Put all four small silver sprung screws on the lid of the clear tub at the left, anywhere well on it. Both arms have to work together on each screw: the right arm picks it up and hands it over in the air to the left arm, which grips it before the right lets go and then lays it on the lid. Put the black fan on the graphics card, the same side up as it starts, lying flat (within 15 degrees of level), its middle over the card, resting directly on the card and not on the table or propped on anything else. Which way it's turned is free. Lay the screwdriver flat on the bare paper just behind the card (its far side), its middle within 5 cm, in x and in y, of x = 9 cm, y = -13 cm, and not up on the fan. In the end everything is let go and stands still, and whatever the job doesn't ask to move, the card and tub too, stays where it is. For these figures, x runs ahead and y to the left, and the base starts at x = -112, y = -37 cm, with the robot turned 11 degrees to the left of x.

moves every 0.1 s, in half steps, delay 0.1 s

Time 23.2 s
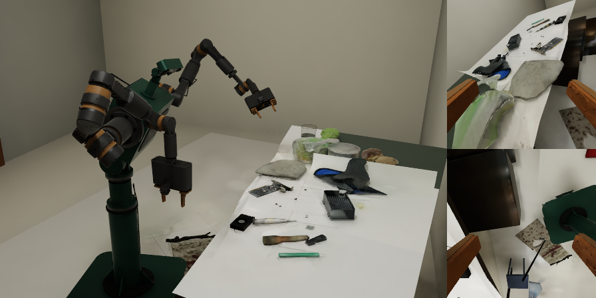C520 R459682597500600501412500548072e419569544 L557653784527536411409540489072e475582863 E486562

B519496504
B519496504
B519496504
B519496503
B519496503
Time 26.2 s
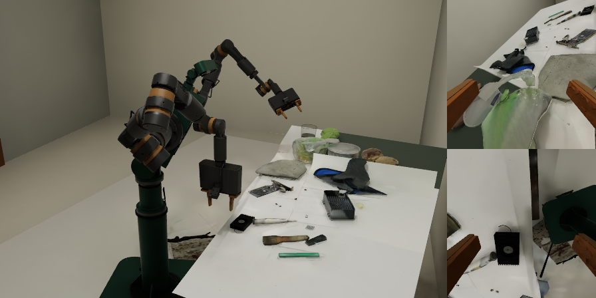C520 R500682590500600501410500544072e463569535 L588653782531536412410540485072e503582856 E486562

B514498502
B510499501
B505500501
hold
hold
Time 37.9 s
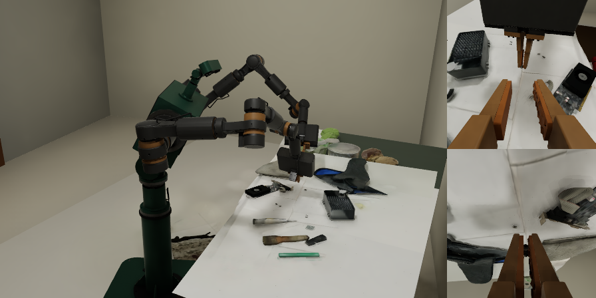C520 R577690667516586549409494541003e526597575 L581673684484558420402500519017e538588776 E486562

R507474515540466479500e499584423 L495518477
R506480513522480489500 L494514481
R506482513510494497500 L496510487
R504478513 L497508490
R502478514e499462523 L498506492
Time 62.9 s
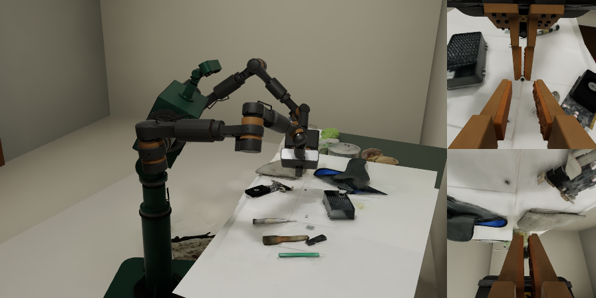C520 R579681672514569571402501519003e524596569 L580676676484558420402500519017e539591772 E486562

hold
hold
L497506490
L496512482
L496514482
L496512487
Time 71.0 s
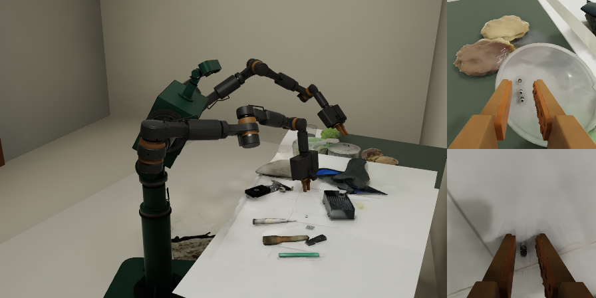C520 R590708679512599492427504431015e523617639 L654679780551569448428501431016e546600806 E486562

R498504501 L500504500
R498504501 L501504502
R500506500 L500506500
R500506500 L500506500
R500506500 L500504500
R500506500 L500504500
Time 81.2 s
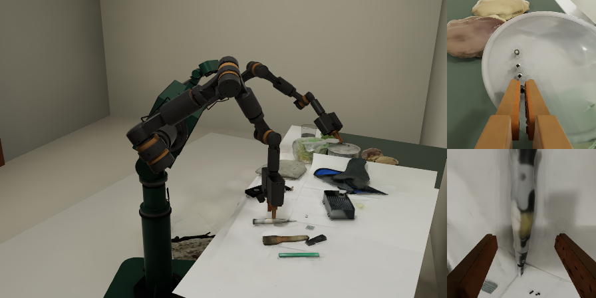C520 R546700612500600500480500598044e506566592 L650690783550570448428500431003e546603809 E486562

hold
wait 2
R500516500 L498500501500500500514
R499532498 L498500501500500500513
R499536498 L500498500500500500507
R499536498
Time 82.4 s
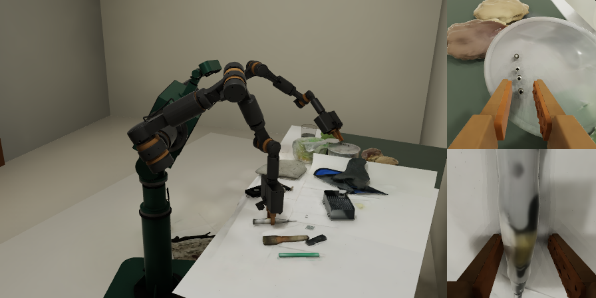C520 R545708612500600501480499598031e510570593 L650686783550570448428500431016e546601809 E486562

R500500500500500500487 L500430500
R500500500500500500487 L500440500
R500500500500500500488 L503452501
R500500500500500500494 L501474502
R500500500500500500494 L500494500
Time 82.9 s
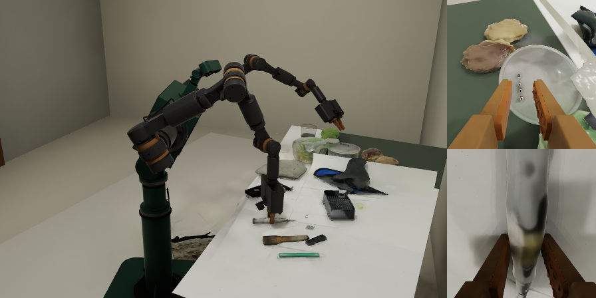C520 R545708612500600501480499598022e510570593 L650672783550569448428500431016e543594807 E486562

R500500500500500500494
R500500500500500500504
hold
R500476500
R500452500
R510436518502498499500
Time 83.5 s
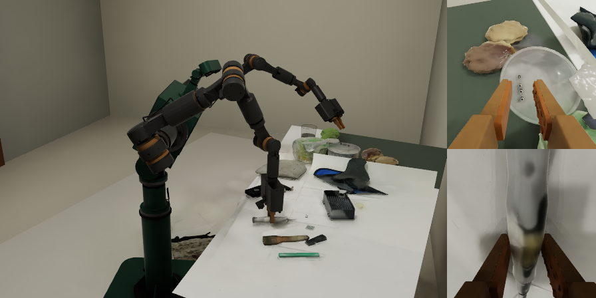C520 R545705611500600500480500598022e509569593 L650671783550569448428500431016e543594807 E486562

R517428532502496499500
R531442566501484497500
R542460592499474498500
R545480607500472500500
R546494609502474499500
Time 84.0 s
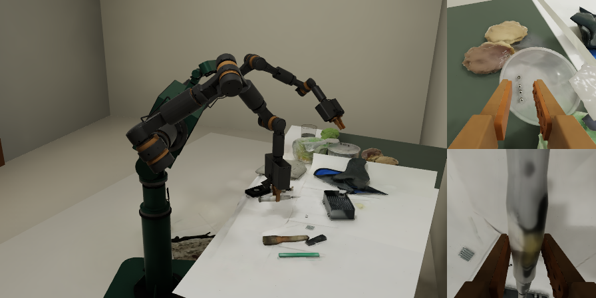C520 R552690626500600500468500595022e506565596 L650671782550569448428500431016e543594807 E486562

R544508610500478500500
R543516608500482500500
R536526591500484500500e541558548
R530532574500484500500e536556539
R517546547501492502500
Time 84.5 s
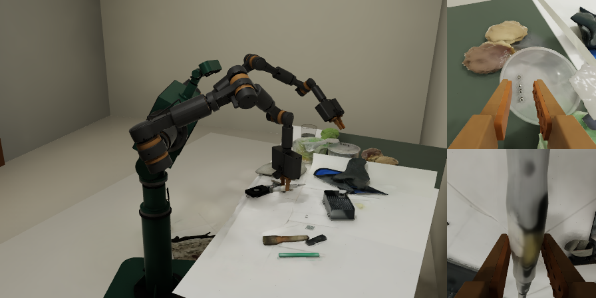C520 R563694652501600500450500587022e515577610 L650671783550569448428500431016e543594807 E486562

R506556525
R501550508
R501542502
R500530500
R498522501
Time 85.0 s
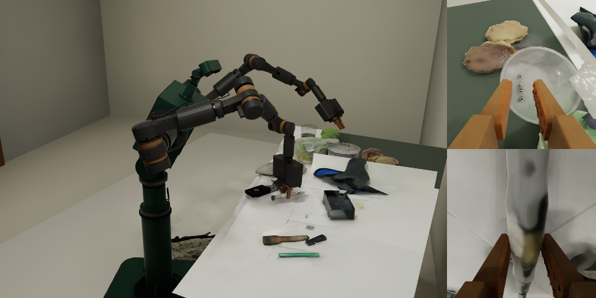C520 R565705658499600501448499586022e520586615 L650671783550569448428500431016e543594807 E486562

R500510500
hold
hold
hold
hold
R500500500500500500517
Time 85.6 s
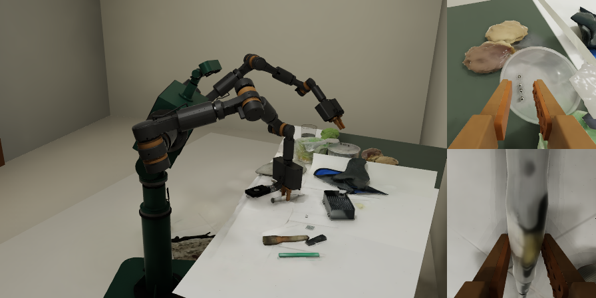C520 R565707658499600501448499586022e521588616 L650671783550569448428500431016e543594807 E486562

R500500500502500499517
R501498502502500499510
hold
R500472500
R500444500
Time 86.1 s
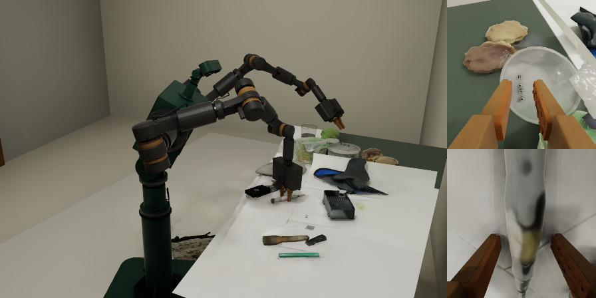C520 R565706657500600501448499586038e521587615 L650671783550569448428500431016e543594807 E486562

R503418501
R503404501
R503422501
R503446501
R501474502
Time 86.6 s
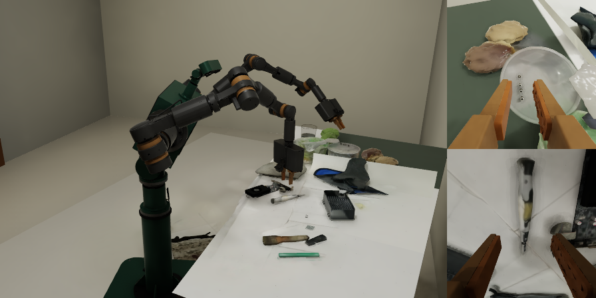C520 R565687657500600500448500586038e515578613 L650671783550569448428500431016e543594807 E486562

R501492502
hold
hold
hold
hold
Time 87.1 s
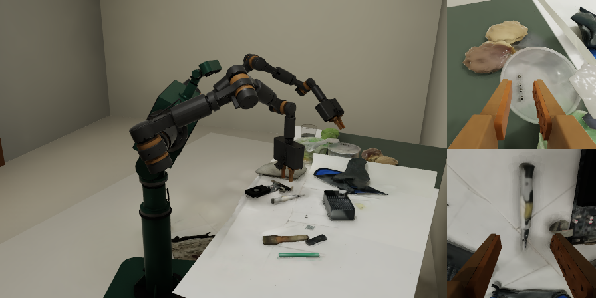C520 R565685657500600500448500586038e515576612 L650671783550569448428500431016e543594807 E486562

hold
hold
hold
hold
hold
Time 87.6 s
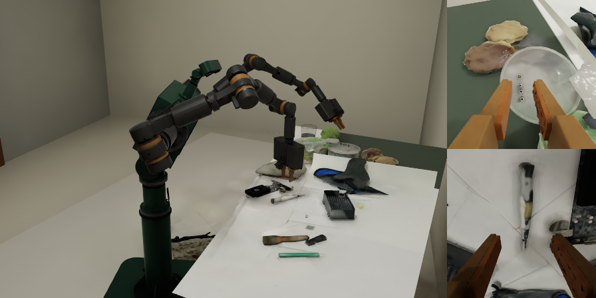C520 R565685657500600500448500586038e515576612 L650671783550569448428500431016e543594807 E486562

hold
hold
hold
hold
hold
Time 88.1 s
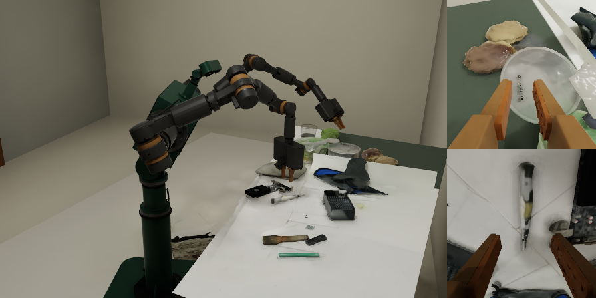C520 R565685657500600500448500586038e515576612 L650671783550569448428500431016e543594807 E486562

done
